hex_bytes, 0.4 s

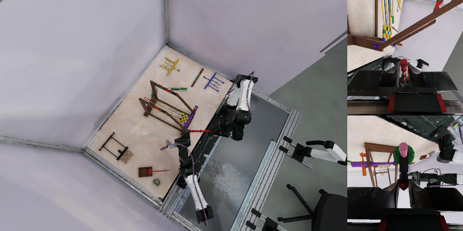R 255 1075 205, -59 80 -15, -3 -20 -98, 25. L 96 1086 202, -4 21 98, -12 -97 20, 20. Camera 1298, 1 96 28, 100 -1 0

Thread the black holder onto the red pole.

80B80180280480F7D4FFF80B8067FC8677FE7FCFFF
